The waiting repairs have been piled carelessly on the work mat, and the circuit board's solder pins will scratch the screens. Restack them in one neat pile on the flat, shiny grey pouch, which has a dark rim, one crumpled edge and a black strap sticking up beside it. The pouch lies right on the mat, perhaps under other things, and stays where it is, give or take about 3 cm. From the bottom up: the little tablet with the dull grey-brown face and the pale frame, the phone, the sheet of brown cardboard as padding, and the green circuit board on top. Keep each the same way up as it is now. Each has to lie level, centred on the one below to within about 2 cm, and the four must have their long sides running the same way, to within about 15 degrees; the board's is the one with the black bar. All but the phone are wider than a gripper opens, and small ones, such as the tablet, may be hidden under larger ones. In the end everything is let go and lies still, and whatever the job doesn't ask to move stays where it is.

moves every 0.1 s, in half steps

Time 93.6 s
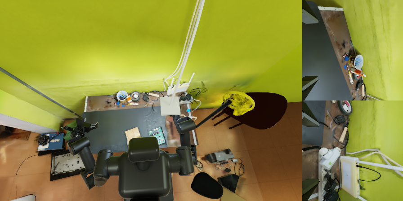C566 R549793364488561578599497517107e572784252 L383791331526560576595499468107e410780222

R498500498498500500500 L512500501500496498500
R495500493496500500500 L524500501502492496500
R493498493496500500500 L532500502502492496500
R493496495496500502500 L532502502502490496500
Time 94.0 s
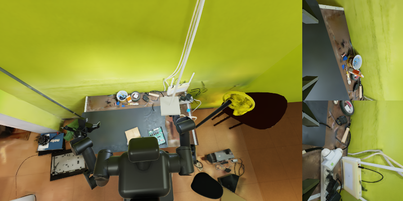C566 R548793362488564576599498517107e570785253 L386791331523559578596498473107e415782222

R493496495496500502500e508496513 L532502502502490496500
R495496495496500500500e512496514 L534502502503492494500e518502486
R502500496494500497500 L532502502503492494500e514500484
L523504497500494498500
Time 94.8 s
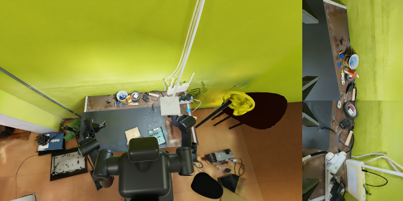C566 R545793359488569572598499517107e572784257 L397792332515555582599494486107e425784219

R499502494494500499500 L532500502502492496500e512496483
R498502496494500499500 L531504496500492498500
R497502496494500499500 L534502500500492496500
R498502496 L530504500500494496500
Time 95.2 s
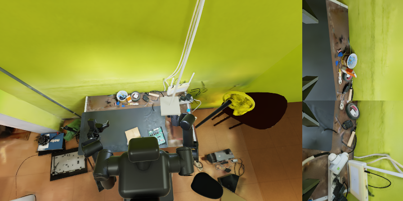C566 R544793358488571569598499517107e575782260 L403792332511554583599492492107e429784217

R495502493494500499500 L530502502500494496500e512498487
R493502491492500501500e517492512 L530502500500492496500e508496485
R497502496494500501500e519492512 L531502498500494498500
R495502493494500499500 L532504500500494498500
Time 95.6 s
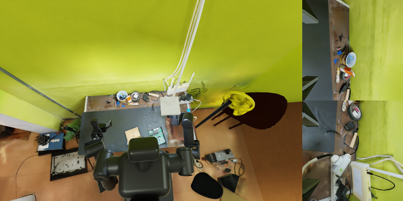C566 R543794356488574566599501517107e578781261 L408792332508554584600491497107e432783215

R493502493494500499500 L534504500500494496500
R491502495494500501500e531486508 L534502500500494496500e512496487
R493504493494500499500e548478506 L532502500498492496500e504494486
R497506492494498497500 L529504497498494498500
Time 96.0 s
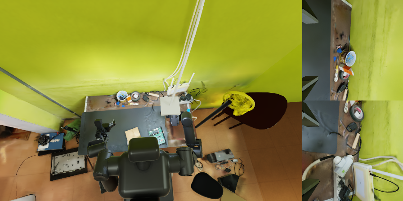C566 R541794354488577563598502517107e582779263 L414792332504553584599488503107e435783213

R491504491494498499500 L530504500498496498500
R493502491492500499500e537478511 L532504498498494496500
R493502491492500501500e547472510 L534502498498494496500e497494488
R497504492494500499500 L532504498498494498500
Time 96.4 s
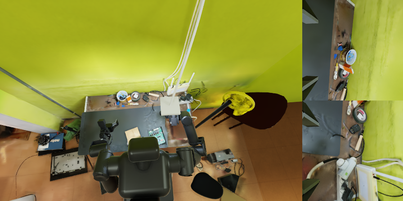C566 R540794352487580559598503517107e588775265 L420793332501554584599487508107e437782212

R493504491494500499500 L530502500498496498500
R491504491492500499500e535474512 L534502500498496496500
R493504491492500499500e544466515 L532504500498494496500
R495504491494498497500 L530504500
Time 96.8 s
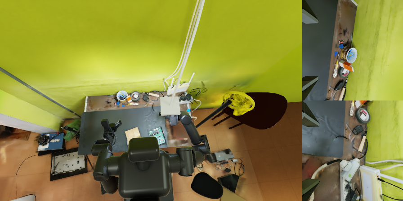C566 R538795350487583555598504517107e594771267 L426794332498555583598485512107e438782211

R491502491494498499500 L531504498497498496500
R491502491492500501500e527476513 L531504498495496495500
R491504491492502501500e534468516 L532502500497496496500
R493504489492500499500 L532502500497496496500
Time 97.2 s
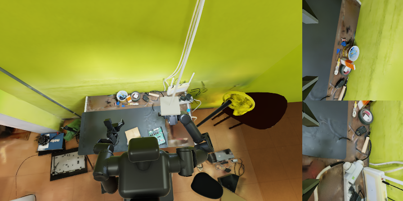C566 R536796348487586550598506516107e598767269 L431794332497558582597482516107e438782211

R488502486492498499500 L532504498495498495500
R491502489492500499500 L532504500495498495500
R491502489492500501500e528468518 L532504500497496496500
R491502491494500501500e534460518 L530504500497498496500
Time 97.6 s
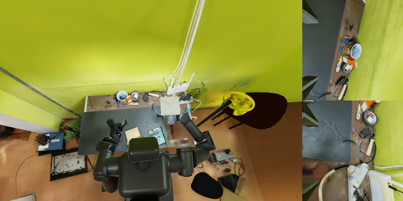C566 R534797346486588545598507516107e600764272 L437795331497560580596480519107e439783213

R493502491494500499500 L531506498493500495500e492506513
R486504486490500501500 L531506498491500495500
R488504486490500501500e514476518 L530506500491500495500
R488504486490500501500e520468521 L530504500491500493500e493510525
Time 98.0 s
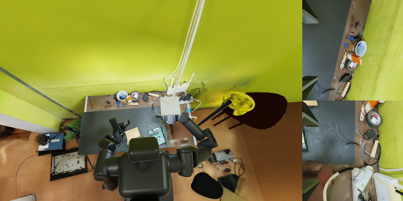C566 R531798343486591538598509515107e602760274 L443796330499566575595478521107e439784217

R492504487490500499500 L530504500491500493500e489508525
R488504486490500501500 L528506499491500495500
R491504491494500501500e510478513 L524504501493500495500
R489504489492500501500e514470518 L524504499489502493500e492508529
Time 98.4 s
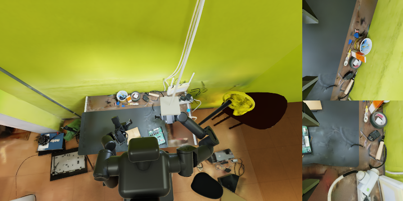C566 R529799340485593532598511514107e604757277 L449797330502571571594475523107e439786222

R490504485490500501500 L527508497485504492500e485510540
R486506482488502501500 L526508499483506494500
R488506484488502501500 L528508499483506494500
R482506484488500503500e506474521 L526506501481506492500e470506545
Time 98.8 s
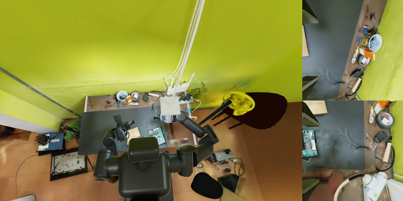C566 R526800336484596524598514513107e603755280 L454799328508579561593473523107e435787230

R484508484488502503500e509468523 L527508495479510491500e380494542
R490506485488502501500 L523510495478512495500
R486506484488500501500 L517514492478514499500
R488506486490502501500e502482516 L517512492480514500500
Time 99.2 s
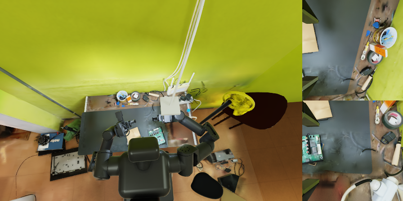C566 R523801333483597515598516510107e604752283 L459800327516587547594471521107e410782240

R489506489492502503500e508474517 L513510494482512500500e399448564
R497502494 L511506495486508500500e431458550
R493502491494500499500 L504504497488508503500
R491504489492500501500 L509506495484510500500
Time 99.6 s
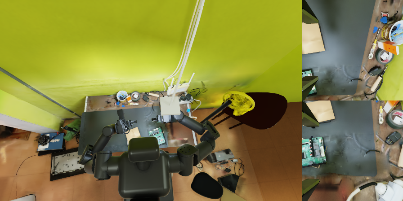C566 R521802330482598511598517509107e604749285 L461802326520592535595473518107e396775249

R491504493494502501500e504478515 L506506499484510500500e464466548
R495504493494502501500e508472517 L502504500488510501500
R498500496 L502502500492506501500
R497502496496500500500 L504504498492506501500e478472532
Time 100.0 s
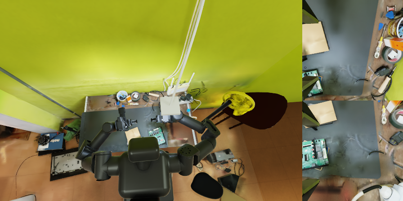C566 R520803329481598507598518508107e605746288 L462802325522594526595474515107e392770256

R495502493 L504504497488508501500e473466537
R495504495496500502500e503482512 L500504498488510503500
R493504493494500501500e504476515 L502504498490508503500
R498502496496502500500 L502504498488508503500e486472535
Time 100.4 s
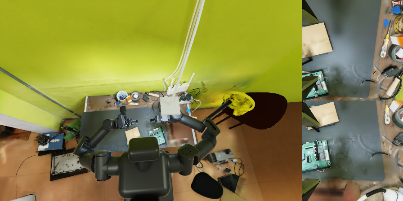C566 R519803327481598504598519507107e605744289 L463803324522596516596476511107e389766263

L502502498492506501500e480466532
R497502496496500502500 L498502502494506503500
R493502493 L503504494490510503500
R493504493496500502500e501484512 L502504496488510503500e496474536
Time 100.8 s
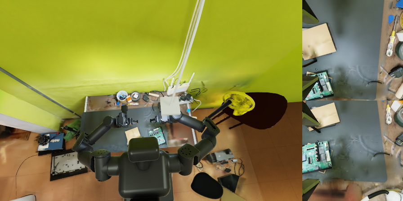C566 R518804326480598501598520506107e604744290 L463804323522597508597477507107e387761268

R493504493494502501500e501480512 L502504498488510503500e491466539
R498502496 L498504502489508505500
L500502500494504501500
Le497492508
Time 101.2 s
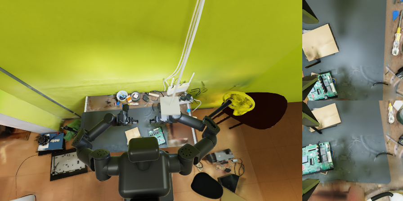C566 R517804325480598499598520505107e605742291 L463804323521598501598479505107e387758273

hold
hold
hold
hold
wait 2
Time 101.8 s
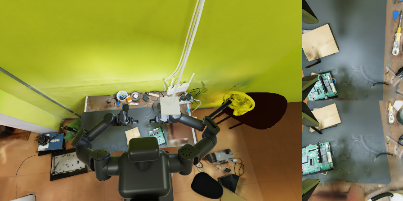C566 R517804325479598499598521505107e604742291 L463804323521598501598479505107e386757273

R488504499500498500489 L498506496500498500489
R478508495500496500489 L497510490500496500489
R475512493498496500492 L496514485500496502492
R477514493498496498500 L498512486500496502500e478472499
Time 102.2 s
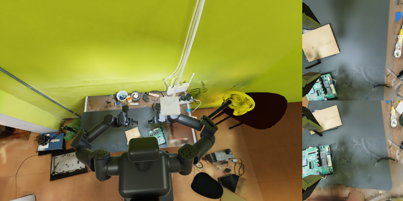C566 R513806324479598499598521507096e602743293 L463806321521598501598479507096e385757272

R477514493500496498500e483498520 L498512486500496500500e475464503
R475514493500496500500e483494522 L492512487502496502500
R476512495500494498500 L496512485
R476512495500494498489 L496514485500496502489
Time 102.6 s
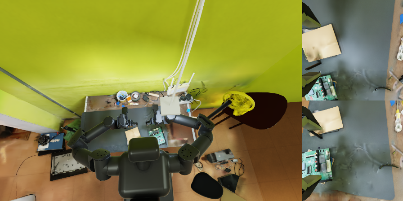C566 R507808323480598498597521511095e598744297 L462808318520598502597480510095e382752271

R477512493500496498489 L496514485500494502489e486480498
R477514493500496498491 L496514483498494500492e484476498
R477516491498496500500e479496520 L492512487
R477516491498496500500e479494520 L494512487500496502500
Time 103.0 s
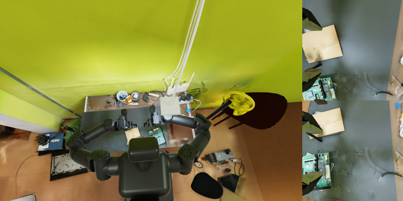C566 R502811321480598497597520514085e594745300 L462811316520598503597480513085e379750270

R478512495500494498500 L495514487500494502500
R477512493 L496514485
R477514493500496498488 L494514485500496500488e489486493
R477514491500494498488 L494514485500494500488e487484494
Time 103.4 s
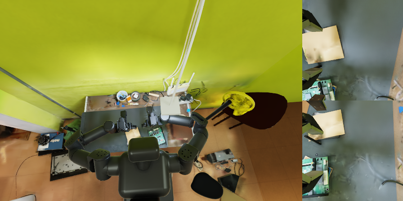C566 R497813320480598497596520517079e589746302 L461813313519598503597480517079e378749268

R477516489498494498491e476498517 L492514487500494502492
R477516489498494498500e478496517 L494514487
R477514493 L494514485500496500500
R477514493500496500500 L492514485500494500500
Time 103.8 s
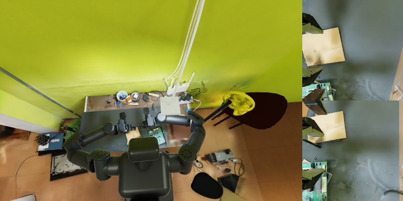C566 R492815318481598496596519521074e585746305 L459816311519598504596481520074e377748266

R477514491500496500500 L492514485500494502500
R477516487500494498488 L492514485500494502488
R477516487500494498488e474498515 L494514485498494500488
R477516489498494498491e474496515 L492516485498496500491
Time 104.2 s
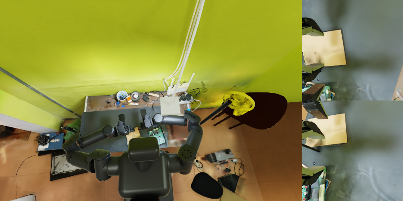C566 R487818315482598495595519525063e580747307 L458818308518598505595481524063e376748264

R479514493 L492516487500496502500
R477514489500496500500 L492516485500494502500
R479514489500494500500 L492514485e493488495
R479514489 L492512487500496500500e493488495
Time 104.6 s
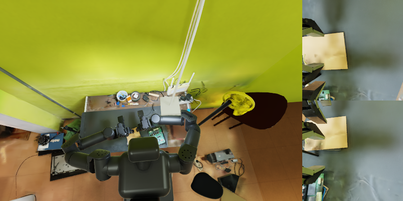C566 R483820314482598495594519528062e575748309 L456821306517598505594482528062e375747262

R487510494 L493508495
R489510493500498498487e483494508 L495508493500496500488
R487512492500496498487e483494510 L493510491500496500488
R487510494500496498491 L493510489498496500491
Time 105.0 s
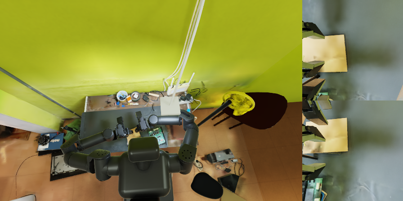C566 R480822312483598495594518530050e572748310 L455823305517598506594482530051e374746261

R489508495500496500500 L495508491
R491508495 L495508493
R491508495 L495508493500498502500
R491508495498498498500 L493508493
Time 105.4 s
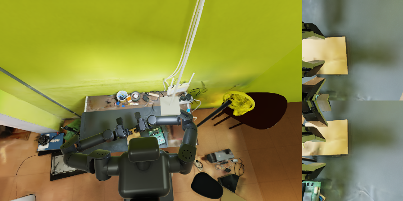C566 R477823311483598495593518532049e570749310 L454824303517598506593482531050e373746260

R493508495 L495506493500498500500
R495508495 L497506496
R495508495500498500500 L497506496500498500500
R493508495e489494507 L497506496
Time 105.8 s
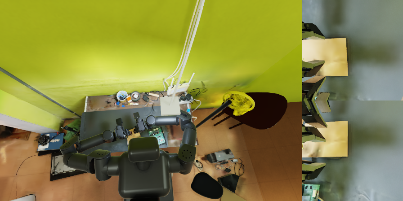C566 R476824310483598494593518533049e567749311 L454825303517598506593482532050e373746259

R493506495e489494507 L495506493500496502500
R494504497500498498500 L495506493
R494506497 L497506494
R494506497 L497506496
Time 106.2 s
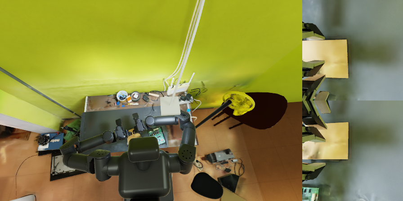C566 R474825309483598494592518534049e565749311 L453826302516598506592483534050e373746258

R494506497500498498500 L497506496500498500500
R493506495 L495506495
R496506498 L497504496
R502504498
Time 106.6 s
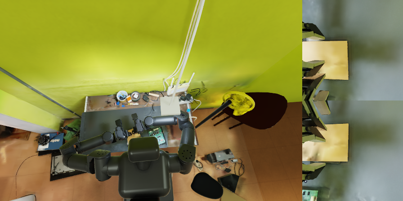C566 R473826309483598494592518535049e564749312 L453826301516599506592483535050e373745258

R502504500
hold
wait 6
R502512500 L498512500
R502524500 L498522500
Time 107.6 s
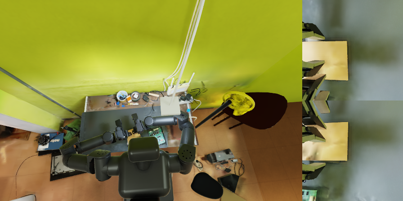C566 R473828309484599494592517535049e564749311 L452828301516598507592483535050e373746258

R502530496498498500500 L498530500
R502528496 L500528498
R502526500 L498526498
R500524500 L500524498
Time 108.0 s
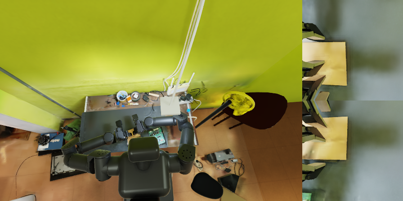C566 R474833309484599494592517536049e563751310 L452833301516598507592483535050e374748258

R498518498 L500518500
R498514498e501514490 L500516498
R498514498e501516490 L500516500
R500512500 L500512498
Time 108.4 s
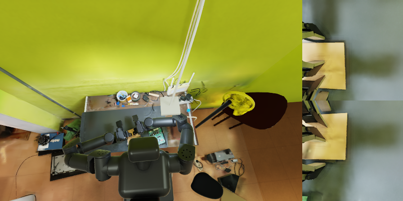C566 R474836309485599493592517536049e562753309 L452836301516599506592483535050e374749258

R498508500 L500508500
R498504502 L500506500
R498504500 L502506500
R500502500500500502488 L502504498500498500489
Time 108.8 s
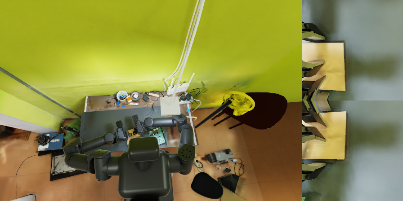C566 R474837309484599493592517536048e562754309 L452837301516599506592483535048e375749258

R498500498500500502488 L500500498500498500489
R500498498500500500485 L500498498500500500486
R498498498500500500491 L500500500500500500491
R496498498500500502487 L502500500500500500487
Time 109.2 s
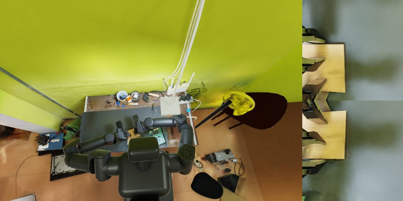C566 R474838309485599494592516536033e562754309 L451837301515599506592484536033e375749258

R494496497500500502490 L504498502500500498490
R495496495500500502493 L506498503500500498493
R493496495500500502495 L508498503500500498495
R493496495498500502495 L508498503
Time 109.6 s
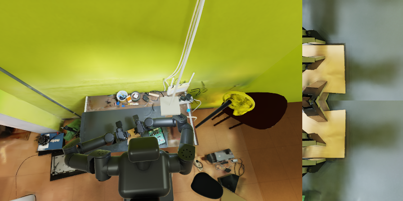C566 R475838310485599494592516535028e562754309 L451838300515599506592484536029e375749258

R493496495 L508498503
R493496495500498502506 L508496503500502498506
R493494493 L508496503
R493492493 L508492503
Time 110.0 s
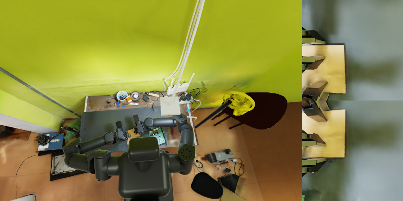C566 R475838310485599494592516535028e562754309 L451837300515599506592484536028e374749258

R493488493 L508490503
R493480495 L507482505
R493474495 L507474507
R490468497e506502497 L507468509
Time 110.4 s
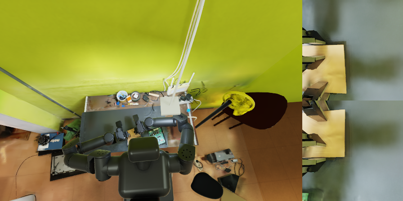C566 R475835310485599495592516536027e563753309 L451835300515599505592484535027e374748257

R491464495e506502497 L507466509
R491470493 L507470509
R491482493 L507482509
R491490495 L507490509
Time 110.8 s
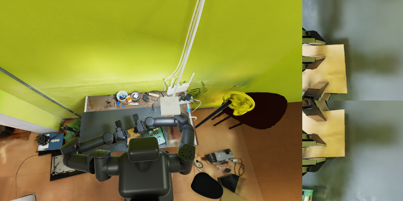C566 R475831310485599495592516535026e564753309 L451831300515599505592485535027e373747257

R493494493 L507492509
R493494493 L507494509
R493494493 L507494509
R493494493 L507494509
R493494493 L507494507
R493494493 L507494507
R493494493 L507494507
R493494493 L507494507
R493494493 L507494507
R493494493 L507494507
R493494493 L507494507
R493502493 L507502507
R493506493 L507506507
R493510491 L505510507
R491512489 L505510505
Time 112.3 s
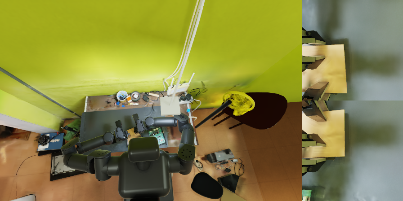C566 R475833310485599495592516535026e564753309 L451833300515599505592484536027e373747258

R491512489 L505510505
R493510489 L508508503
R493508489 L508508503
R493508489 L507508505
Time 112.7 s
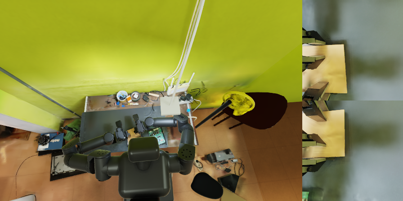C566 R475835310485599495592516535026e563754308 L451835300515599505592484535027e374748258

R491508489 L505508505
R491508489 L506508503
R491508489 L506508503
R493508489 L507506505
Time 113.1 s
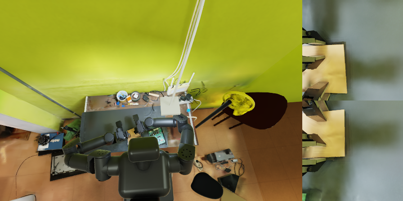C566 R475837310485599495592516535026e563755308 L451837300515599505592484536027e374749258

R493504491498498504514 L507502505502500496514
R493500489498498502510 L505500505502500496510
R495498491498498502518 L504498502500500498518
R498500496498500500512 L500500502500500500512
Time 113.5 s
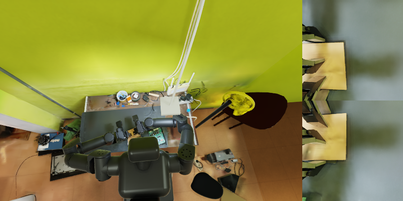C566 R473836309483598493592518536043e563755308 L452837301517598506592482535044e374749258

R500496500500500500509 L500494500500500502509
R503490504 L498490500
R503492504e505506495 L500492500
R503496506e503506494 L496498502
